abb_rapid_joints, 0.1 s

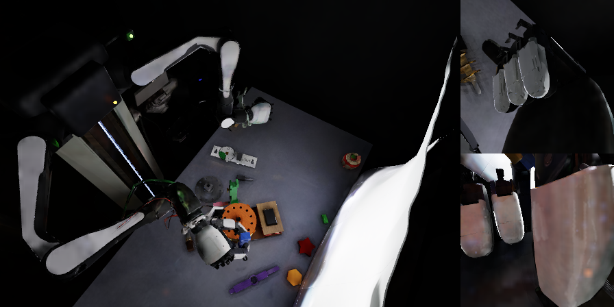R joints -19 -85 55 88 93 -83, 511 -16 180, 62 60 -50, -70 71 -2, 17, tips 10 91 76, 10 49 81, 20 74 15, 38 74 5, 55 71 -2. L joints 74 -58 54 77 77 -41, 226 519 42, -37 49 -79, 80 59 0, 32, tips 23 -100 76, 22 -41 77, 18 -72 14, 37 -71 3, 52 -70 -7. Camera 555 -161 951, -28 41 -87, 83 56 0
T_ROB_R: MoveAbsJ [-19.4,-85.3,55.2,87.6,92.5,-83.2], vmax, fine, tool0;
T_ROB_R: g_MoveTo 17.2;
T_ROB_R: Set_thumb [10.0,91.5,76.4];
T_ROB_R: Set_index [9.7,49.0,80.8];
T_ROB_R: Set_middle [19.6,74.5,14.5];
T_ROB_R: Set_ring [37.8,73.5,5.3];
T_ROB_R: Set_little [55.3,70.6,-2.3];
T_ROB_L: MoveAbsJ [74.0,-57.5,53.9,77.0,76.8,-40.7], vmax, fine, tool0;
T_ROB_L: g_MoveTo 32.3;
T_ROB_L: Set_thumb [22.5,-99.7,75.9];
T_ROB_L: Set_index [21.9,-41.0,76.7];
T_ROB_L: Set_middle [18.4,-72.5,13.9];
T_ROB_L: Set_ring [36.6,-71.5,2.5];
T_ROB_L: Set_little [51.6,-70.2,-6.5];

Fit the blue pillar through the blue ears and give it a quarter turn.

T_ROB_R: MoveAbsJ [-19.7,-84.4,54.9,87.0,90.6,-83.1], vmax, fine, tool0;
T_ROB_R: g_MoveTo 0.0;
T_ROB_R: Set_thumb [10.3,91.5,76.4];
T_ROB_R: Set_index [9.7,48.8,80.9];
T_ROB_L: g_MoveTo 37.2;
T_ROB_L: Set_thumb [22.6,-99.4,75.8];
